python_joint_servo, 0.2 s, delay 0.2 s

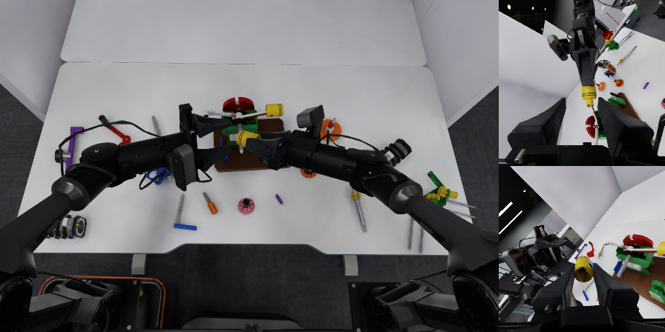R joints 24 86 -45 -72 -44 92, 301 -17 260, 37 90 -24, 64 -44 -64, 32. L joints -13 83 -44 78 -52 7, 299 46 277, 38 -90 -22, -50 0 -87, 55. Camera -1 3 849, 39 -1 -92, 1 -100 2
right.servo_j([0.427, 1.507, -0.783, -1.263, -0.773, 1.598])
right.gripper.move(0.032)
left.servo_j([-0.230, 1.457, -0.765, 1.361, -0.903, 0.123])
left.gripper.move(0.055)

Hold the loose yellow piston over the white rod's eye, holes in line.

right.servo_j([0.429, 1.500, -0.813, -1.285, -0.787, 1.673])
right.gripper.move(0.000)
left.servo_j([-0.234, 1.459, -0.767, 1.355, -0.910, 0.125])
left.gripper.move(0.056)
